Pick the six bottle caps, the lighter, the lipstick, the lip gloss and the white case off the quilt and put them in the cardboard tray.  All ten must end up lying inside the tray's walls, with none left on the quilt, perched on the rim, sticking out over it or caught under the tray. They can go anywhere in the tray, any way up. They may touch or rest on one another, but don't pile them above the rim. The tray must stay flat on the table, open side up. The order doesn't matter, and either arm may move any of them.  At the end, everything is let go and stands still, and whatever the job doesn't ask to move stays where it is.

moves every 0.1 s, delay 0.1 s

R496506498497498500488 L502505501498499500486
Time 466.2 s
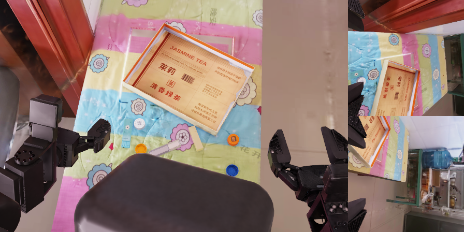C567 R568693327495525597600497506082e567671179 L452700336518562576597502475083e418685222

R492513497494496499488 L505511502496499501486
R484523494489492497479e535497508 L511520503494498501473e510509520
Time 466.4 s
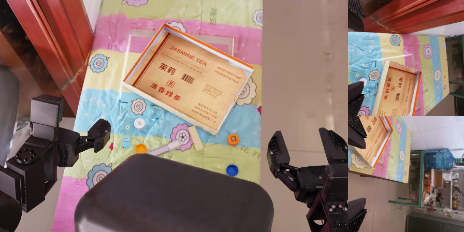C567 R566697326493530595600497508076e570671180 L452703336517564575597502476076e420686224

R477531492486489497483e543498514 L515526504492497501479e516511524
R471541489481485495478 L521537505487496501472
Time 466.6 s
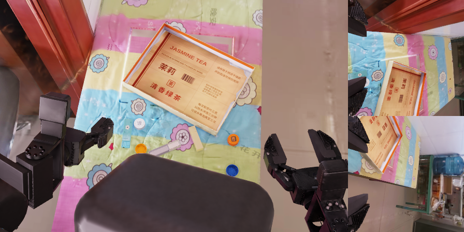C567 R562703324487540591599496516064e577671182 L454708337513569572598502479060e423688228

R467548488478483494485 L524542508486495501480
R465548489478482493490 L527544509485496500487
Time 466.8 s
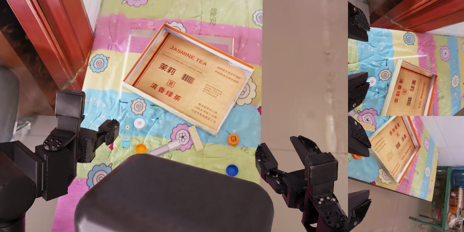C567 R556714321479555581596496528052e584673189 L458717338509576565599502484046e428690235

R464550489478483493500 L527546507484496500494e521505535
R467546490480485492500 L525541507486496500500
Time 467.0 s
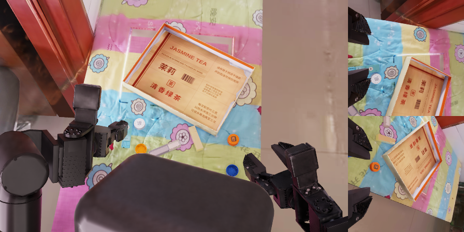C567 R550722319474565571593497537049e588676197 L461724339507581558599502486042e431691240

R470541491482486492500 L522536506488496500500
R477530494487489494500 L516526505491497500500
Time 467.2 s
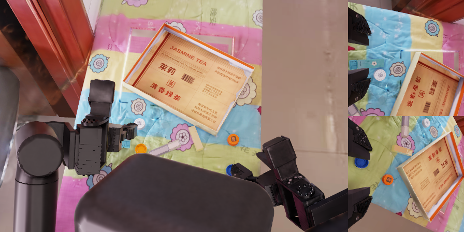C567 R543734316471579555587499549049e591681210 L467734340504587549600501490041e437692246

R484522496491492496500 L512519504493498499500e498499516
R492511498495496498500 L506510502496499500500e491498509
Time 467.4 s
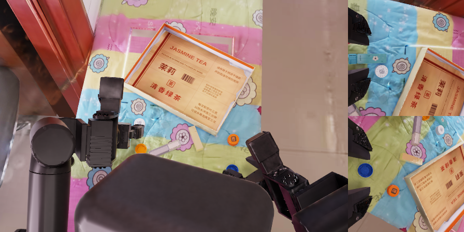C567 R539738315470583547584500554049e591682217 L469738341504589545600500492041e439692249

R497504500 L501504500
hold
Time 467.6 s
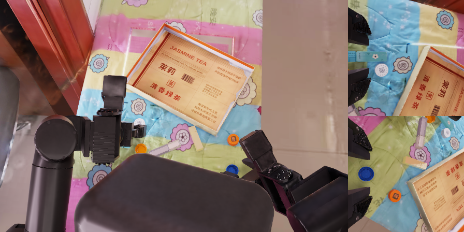C567 R539739315470584546584500554049e591683220 L469739341503590543600500492041e438691250

hold
hold
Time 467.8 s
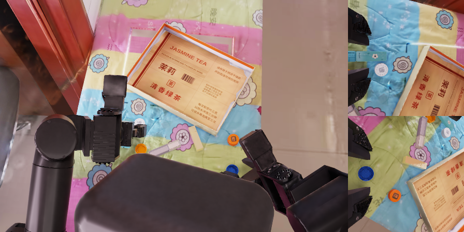C567 R539739315470584546584500555049e591683220 L469739341503590543600500492041e437691250

hold
R500509500 L500510501500499500500
R500518500 L499519502
R502525499 L498525499e471496496
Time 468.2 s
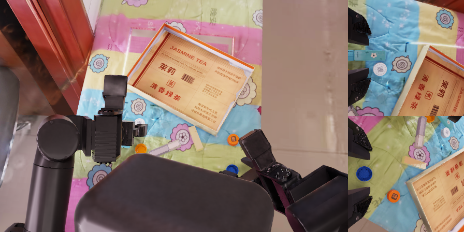C567 R538742316470583546584500555049e592683219 L470742342503590544600500493041e435691250

R502526498 L499526498e469495498
R502519497 L499520497
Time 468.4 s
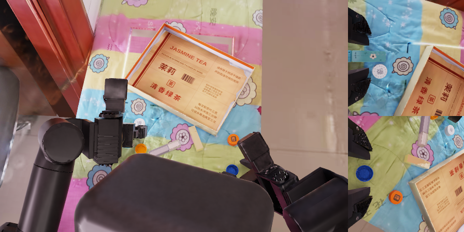C567 R539747316470583546584500554049e592682219 L469747342503590544600500493041e430690250

R501512497 L499512497
R501506498500500500467 L500505499500500500469
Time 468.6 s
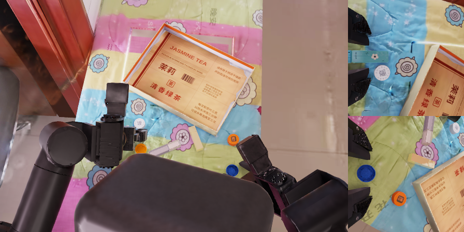C567 R538749316470584546584500555049e592682218 L469749342503590543600500493041e428690250

R501504499500500500467 L500503499500500500469e485496502
R502494499500500499474 L500493499500500500475e485496504
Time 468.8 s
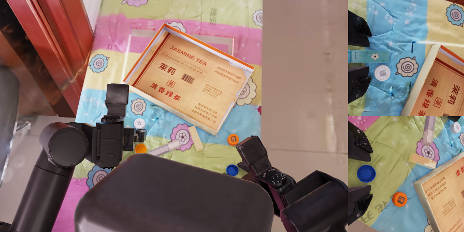C567 R538749316470583546584501554030e592682218 L470750342503590543600500493022e426689251

R502484499500500499487 L498485499500500501488
R501472501501500500487 L501473501501500500488
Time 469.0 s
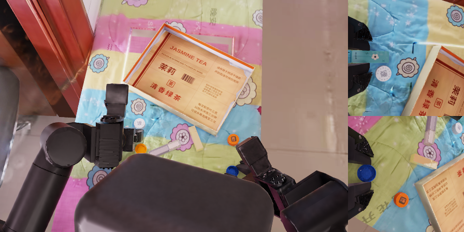C567 R539748314470584545584500555030e592682218 L469747341502590543600501493022e424689251

R500466503501500500487 L500467502501500499488
R500477504 L500478503e493497508
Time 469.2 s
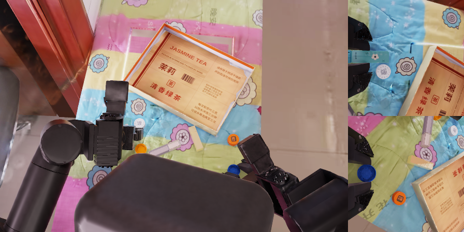C567 R539742314470584545584500555030e592683219 L469741341503590543600501493022e425689252

R500489505 L499492503e490496505
R500498501
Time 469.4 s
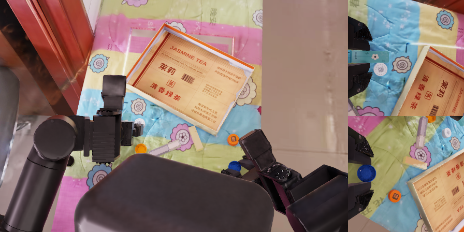C567 R539739315470584545584500555030e591683220 L469739342503590544600500493022e424689253

hold
Re504498501
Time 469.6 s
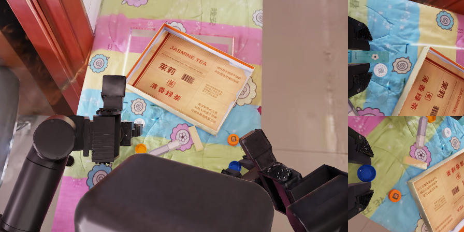C567 R539739315470584545584500555030e592683220 L469739341503590544600500493022e423688253

Re505498501
R503499502
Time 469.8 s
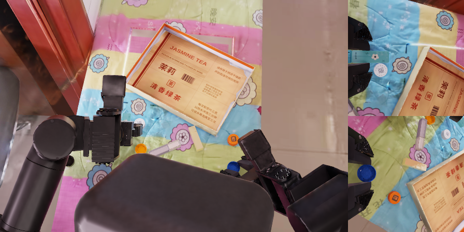C567 R538739315470584545584500555030e592683221 L469739341503590544600500493022e423688253

hold
hold
